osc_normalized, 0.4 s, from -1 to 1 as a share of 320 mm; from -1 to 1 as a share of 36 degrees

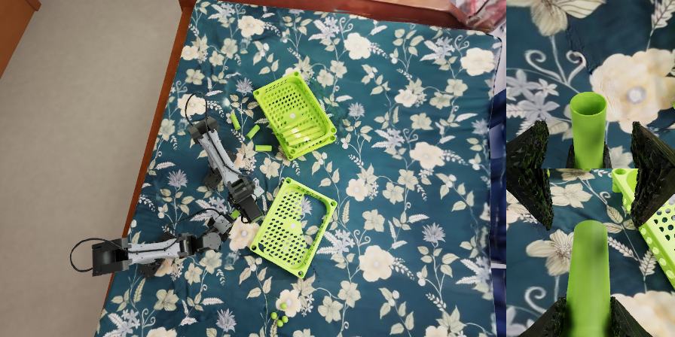R 188 69 117, 16 86 -49, 98 -19 0, 29. L 200 127 148, 0 -7 -100, 98 -21 1, 56. Camera 334 4 1265, -16 24 -96, 84 55 0

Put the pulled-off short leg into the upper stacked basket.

[0.000, 0.000, 0.000, 0.000, 0.000, 0.000, 1.00, -0.002, -0.022, -0.034, 0.009, 0.003, -0.011, -0.22]
